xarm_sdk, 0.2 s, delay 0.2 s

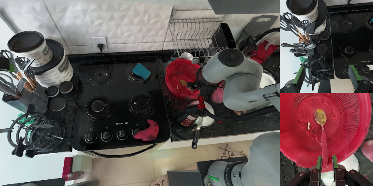R 430 -386 135, 22 -11 -97, -2 -99 11, 26. L 352 333 469, 49 0 -87, -3 -100 -1, 91. Camera 75 -15 790, 47 -9 -88, -10 -99 5
right.set_servo_cartesian([429.5, -386.2, 134.7, 173.4, -13.0, 0.2])
right.set_gripper_position(241)
left.set_servo_cartesian([351.6, 332.6, 468.6, -179.0, -29.1, -2.3])
left.set_gripper_position(850)

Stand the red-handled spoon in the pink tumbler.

right.set_servo_cartesian([439.0, -383.2, 136.0, 173.9, -14.0, -0.7])
right.set_gripper_position(247)
